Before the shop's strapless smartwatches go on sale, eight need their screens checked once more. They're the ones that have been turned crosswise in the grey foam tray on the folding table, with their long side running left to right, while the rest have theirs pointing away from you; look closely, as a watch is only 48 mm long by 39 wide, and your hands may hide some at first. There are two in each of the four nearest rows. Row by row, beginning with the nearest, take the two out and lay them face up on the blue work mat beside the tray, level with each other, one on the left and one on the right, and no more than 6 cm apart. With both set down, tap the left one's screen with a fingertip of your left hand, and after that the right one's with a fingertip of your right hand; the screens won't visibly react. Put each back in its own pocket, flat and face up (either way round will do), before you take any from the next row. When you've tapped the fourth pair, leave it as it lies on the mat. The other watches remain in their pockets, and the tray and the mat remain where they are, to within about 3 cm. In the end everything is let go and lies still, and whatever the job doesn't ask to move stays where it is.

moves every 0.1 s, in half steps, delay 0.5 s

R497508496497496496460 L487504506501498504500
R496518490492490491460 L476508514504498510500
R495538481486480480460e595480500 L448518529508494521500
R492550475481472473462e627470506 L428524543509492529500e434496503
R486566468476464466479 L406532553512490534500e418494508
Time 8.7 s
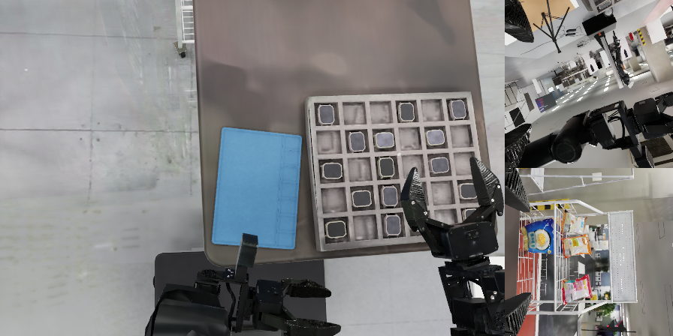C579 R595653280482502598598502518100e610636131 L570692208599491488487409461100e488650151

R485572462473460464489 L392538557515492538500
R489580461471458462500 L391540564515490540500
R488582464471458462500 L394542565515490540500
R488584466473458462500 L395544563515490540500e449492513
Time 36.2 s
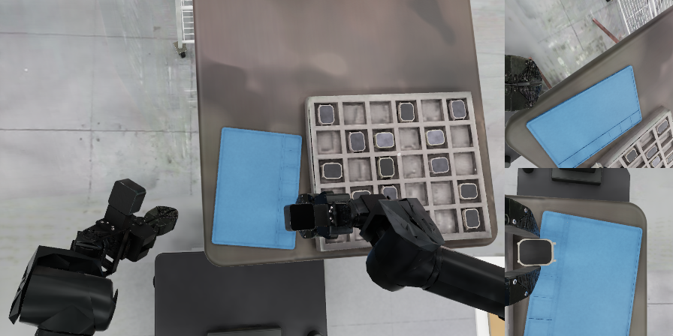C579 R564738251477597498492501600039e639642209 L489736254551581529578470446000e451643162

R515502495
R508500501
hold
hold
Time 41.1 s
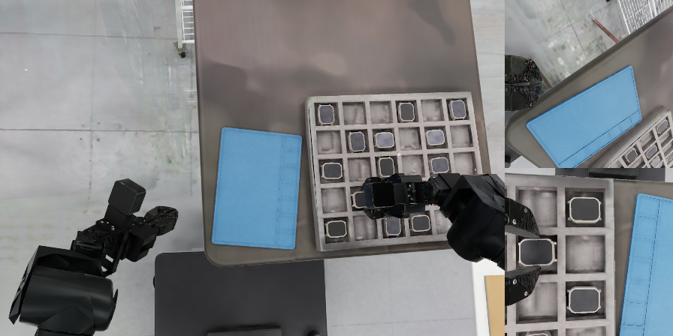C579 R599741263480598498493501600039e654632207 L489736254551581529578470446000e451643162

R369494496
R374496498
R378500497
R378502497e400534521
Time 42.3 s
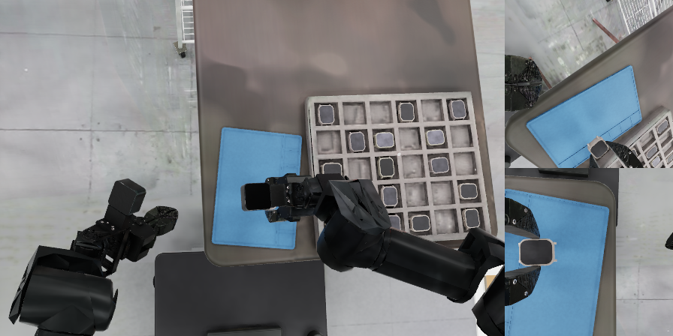C579 R534737261479598498493501600039e612647219 L489736254551581529578470446000e451643162

hold
hold
hold
R500518502
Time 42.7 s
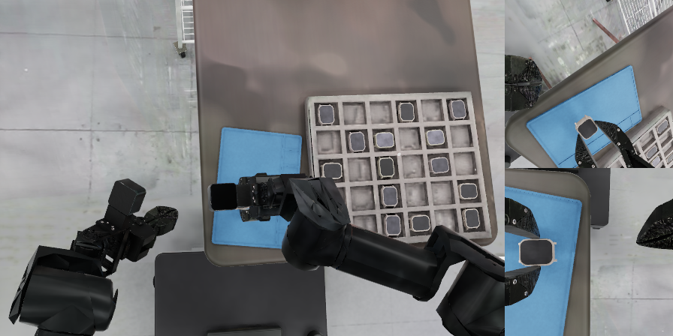C579 R525741261479598498493500600039e601647220 L489736254551581529578470446000e451643162

R498536502
R504540497
R504534497
R504522499500502500505
R504514497
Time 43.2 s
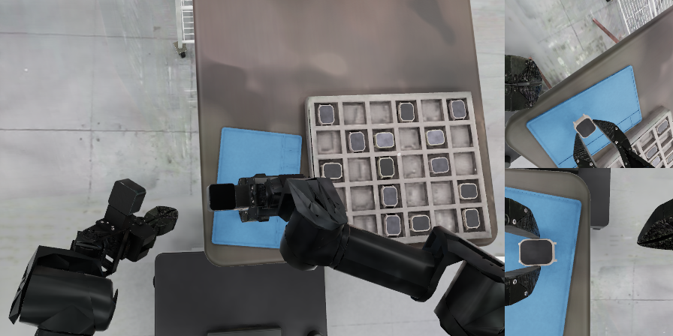C579 R524742262479598499493500600039e599648220 L489736254551581529578470446000e451643162

R502508498500500500514e500494510
R500504498500500498506e500492514
R505488503
R502474502
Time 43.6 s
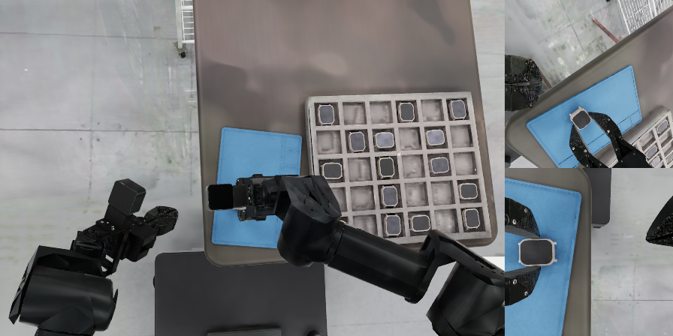C579 R525749262479598499493500600039e597648219 L489736254551581529578470446000e451643162

R514456502
R531446505
R560454506
R580464504
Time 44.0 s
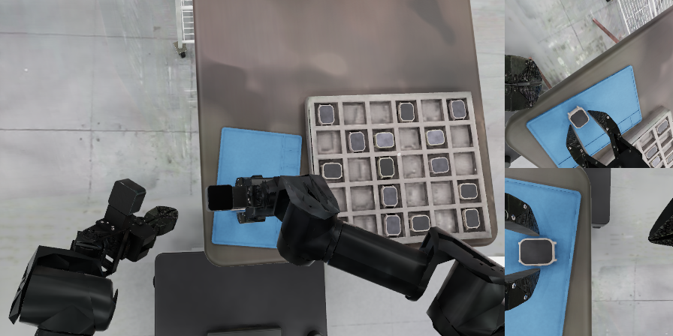C579 R525749262480598498494500600046e598647220 L489736254551581529578470446000e451643162

R609482505
R617490506
R624494503500500498500
R624494503
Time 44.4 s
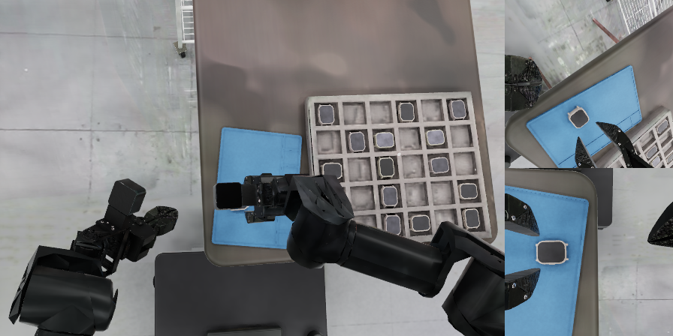C579 R531740262480598498493500600045e608646221 L489736254551581529578470446000e451643162

R623494505
R627496504500502498500
R625498505
R625498505500500498500
